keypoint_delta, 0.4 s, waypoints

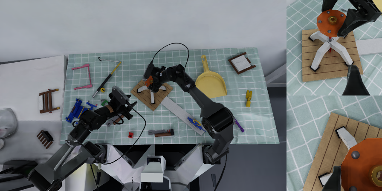R -9 893 358, -45 88 17, 36 1 93, 72. L -105 792 227, 58 64 51, 65 0 -76, 37. Camera 1062, -6 95 30, 100 6 0

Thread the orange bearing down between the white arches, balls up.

R494515503511499551487497471 L500500500503500496497500503
